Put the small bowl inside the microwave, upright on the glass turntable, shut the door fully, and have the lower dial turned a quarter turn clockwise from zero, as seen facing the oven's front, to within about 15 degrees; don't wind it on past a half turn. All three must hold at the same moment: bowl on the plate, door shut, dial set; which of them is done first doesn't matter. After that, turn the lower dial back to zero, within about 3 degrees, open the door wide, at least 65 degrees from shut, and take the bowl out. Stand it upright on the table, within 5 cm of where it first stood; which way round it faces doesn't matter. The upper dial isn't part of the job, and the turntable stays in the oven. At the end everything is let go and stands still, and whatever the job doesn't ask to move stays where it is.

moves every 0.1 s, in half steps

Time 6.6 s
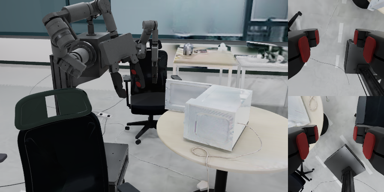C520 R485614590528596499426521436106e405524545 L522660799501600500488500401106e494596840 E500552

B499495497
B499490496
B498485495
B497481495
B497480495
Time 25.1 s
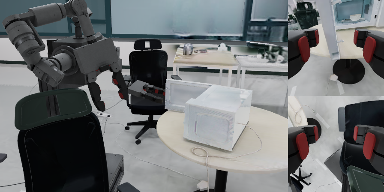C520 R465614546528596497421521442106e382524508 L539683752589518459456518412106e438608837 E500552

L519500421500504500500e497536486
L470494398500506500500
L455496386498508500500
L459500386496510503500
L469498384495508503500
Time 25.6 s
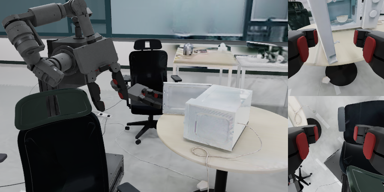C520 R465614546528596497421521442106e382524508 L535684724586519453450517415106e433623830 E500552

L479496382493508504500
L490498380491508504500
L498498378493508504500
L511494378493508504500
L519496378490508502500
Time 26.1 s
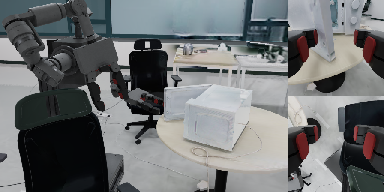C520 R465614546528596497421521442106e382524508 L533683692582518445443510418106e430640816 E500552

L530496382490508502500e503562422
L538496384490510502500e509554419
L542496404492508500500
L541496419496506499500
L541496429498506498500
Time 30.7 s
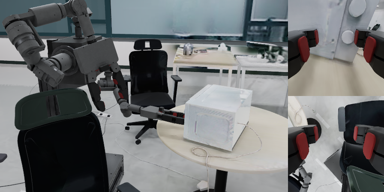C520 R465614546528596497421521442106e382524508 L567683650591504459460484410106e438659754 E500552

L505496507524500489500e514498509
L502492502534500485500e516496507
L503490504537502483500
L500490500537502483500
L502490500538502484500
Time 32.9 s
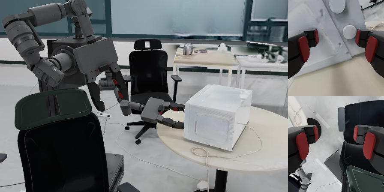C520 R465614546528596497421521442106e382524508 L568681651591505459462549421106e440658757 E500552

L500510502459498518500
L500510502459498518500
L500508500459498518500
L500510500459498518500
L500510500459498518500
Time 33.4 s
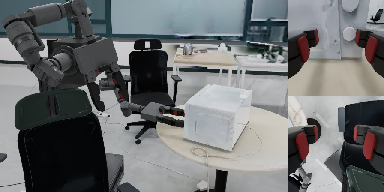C520 R465614546528596497421521442106e382524508 L567683651591505459459513410106e441658757 E500552

L500508502459498518500
L500508500464498515500
L500508500468498514500
L500504500476498511500
L500502500483498507500
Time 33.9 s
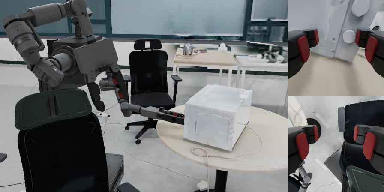C520 R465614546528596497421521442106e382524508 L567684651591504459461479410106e442658756 E500552

L500502500485500507500
L500502502485500507500
L500502500485498507500
L500504500485498507500
L500502500485500507500
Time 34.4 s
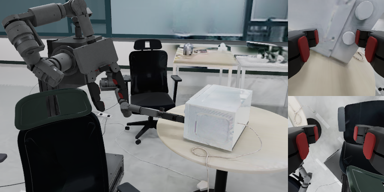C520 R465614546528596497421521442106e382524508 L567685651591505459464463414106e442658756 E500552

L500502500485500507500
L500504500485500505500
L500504500487500505500
L493496493491500504500
L485488487493498504500
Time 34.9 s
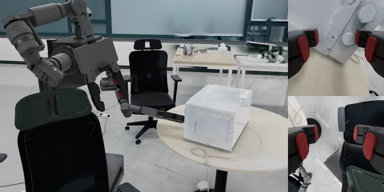C520 R465614546528596497421521442106e382524508 L567685651591504459465453419106e443658756 E500552

L464480503506500499500
L442474518519504492500
L462436514525512491500
L490394502525518491500e469504561
L504374499523520491500
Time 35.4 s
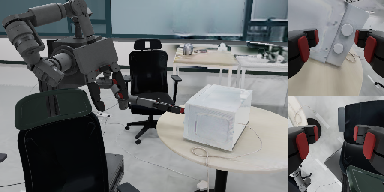C520 R465614546528596497421521442106e382524508 L560666652588505452456471415106e435659767 E500552

L503374493521522492500
L504378491521522492500
L507376493521522494500
L528412476521516494500
L550448464521508492500e598464479
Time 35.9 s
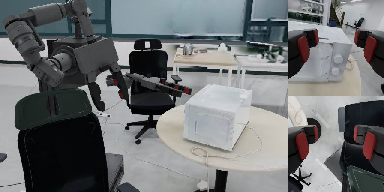C520 R465614546528596497421521442106e382524508 L565637649580509440441492420106e452654775 E500552

L548480466511504496500e548484462
L534504475
L518506488
L505502495
hold
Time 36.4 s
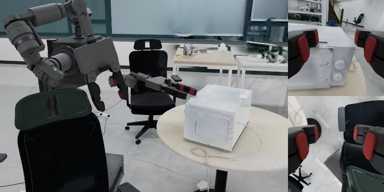C520 R465614546528596497421521442106e382524508 L571638645579511439440495420106e457652770 E500552

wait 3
L498510500
L498520500
L493522505e470514502
L488520511500504498500e468512514
L472512522498514500500
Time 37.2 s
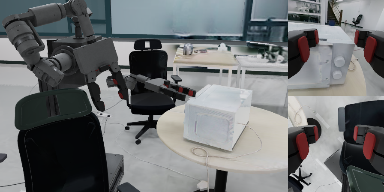C520 R465614546528596497421521442106e382524508 L568641646577510437437495422106e453653774 E500552

L459506532498520500500
L447506543500526502500
L439504551502530502500
L432506567500534502500
L426506578500536500500
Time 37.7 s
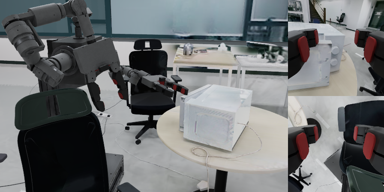C520 R465614546528596497421521442106e382524508 L553641659558509419419495442106e452640806 E500552

L426506588500532500500
L429504594500530502500
L436504598500524502500
L441504601500518502500
L449506604500512502500
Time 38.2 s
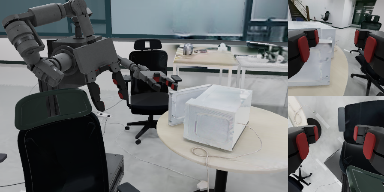C520 R465614546528596497421521442106e382524508 L537641685539510408408496460106e439624827 E500552

L456506607500510502500
L464504609500502502500
L473504611
L484506615500492502500
L496504615500488502500
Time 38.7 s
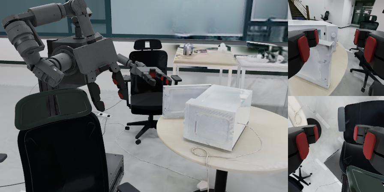C520 R465614546528596497421521442106e382524508 L531641711539510409408496460106e423616833 E500552

L508506615498484502500
L518504613498482502500
L526502599500482502500
L529504584500484502500
L522502559500488500500
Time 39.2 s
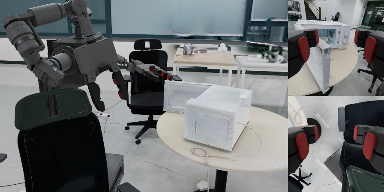C520 R465614546528596497421521442106e382524508 L537641738553510415415495447106e411615832 E500552

L518500539500492500500e495490505
L508500519e501488506
L501502506
hold
hold
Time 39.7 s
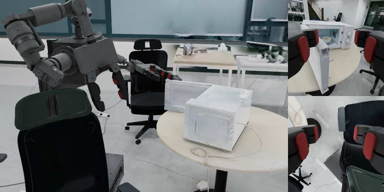C520 R465614546528596497421521442106e382524508 L539641743555510417417496444106e410614833 E500552

L507478496
L515454493
L540464453
L560482413499500496500
L571494395501498494500
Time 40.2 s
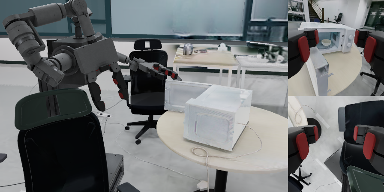C520 R465614546528596497421521442106e383524508 L548636732556510418418495443106e418614834 E500552

L574496390501498494500
L576496387501498494500
L576496387500496492500
L576496387501490494500
L576498387503484495500
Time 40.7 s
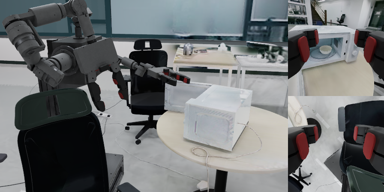C520 R465614546528596497421521442106e382524508 L567637702561508421421499439106e439626824 E500552

L576498387503474495500
L576502387504466497500
L562536409503460506500
L554564434504458511500
L539596472502460520500
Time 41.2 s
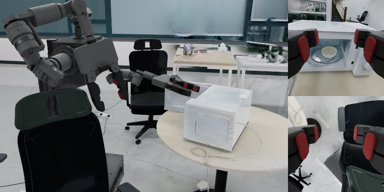C520 R465614546528596497421521442106e382524508 L583648679582515445444498417106e449650792 E500552

L525622503499462527500
L535616522495468527500
L546608528491474528500
L573576518492482520500
L593552504491490514500
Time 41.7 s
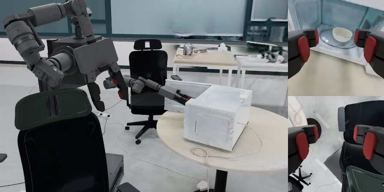C520 R465614546528596497421521442106e382524508 L597675684588532464467485407106e449655768 E500552

L600524489493496507500
L596512479
L588502472
L582502472498502500500
L561498478e550464476
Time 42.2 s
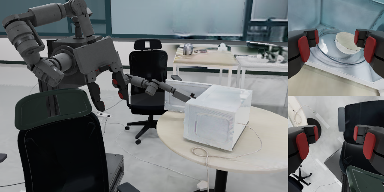C520 R465614546528596497421521442106e382524508 L620679679587533464469481407106e465647757 E500552

L542494486
L521496494
L505498495
hold
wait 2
L509510494502502500500
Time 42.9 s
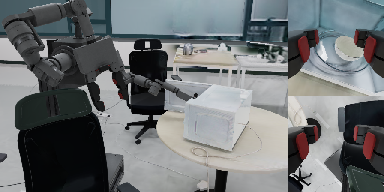C520 R465614546528596497421521442106e382524508 L624679677587533463468481407106e469644755 E500552

L516522491
L516522489502502502500
L514516487
L509508494
L503500495
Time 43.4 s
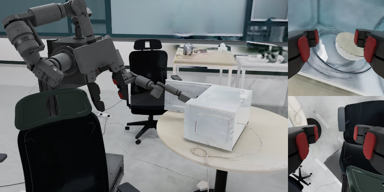C520 R465614546528596497421521442106e382524508 L627684675586534463467482407106e471642750 E500552

hold
hold
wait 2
L498504498500500500460
L498510498500500500460
L497514496500500500460
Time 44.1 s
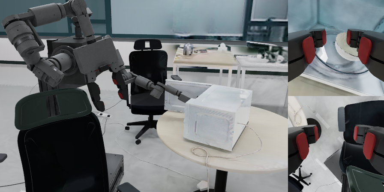C520 R465614546528596497421521442106e382524508 L627685675587534463467482407042e471641749 E500552

L497514496500500500460
L499506496500500500496
L500502498500500500475
hold
hold
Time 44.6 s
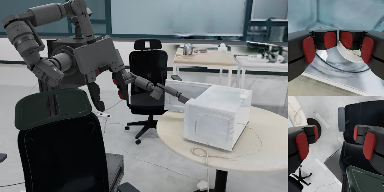C520 R465614546528596497421521442106e382524508 L627686674587534463468482407002e470642747 E500552

hold
hold
hold
L493476504
L487454509
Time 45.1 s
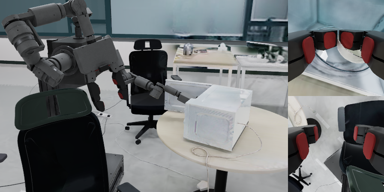C520 R465614546528596497421521442106e382524508 L626683675586534463467482407002e468643750 E500552

L447470529500496500499
L412488548500492500499
L396494553500486502499
L399494559500480502499
L417484553500480502499
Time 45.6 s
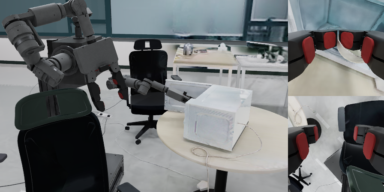C520 R465614546528596497421521442106e382524508 L607678686590534472477482404002e454654759 E500552

L431476544500482500499e444522495
L452482534500486500499e465512499
L468482523500490500499
L484494511
L497498505
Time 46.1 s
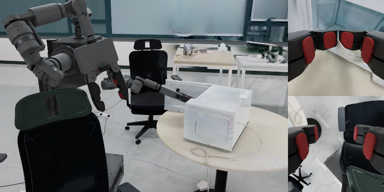C520 R465614546528596497421521442106e382524508 L595673693592534482487482402002e444657757 E500552

L500500500
hold
L484480513500494500499
L468462525500488500499
L463430538500486500499
L463406548500486500499e521494494
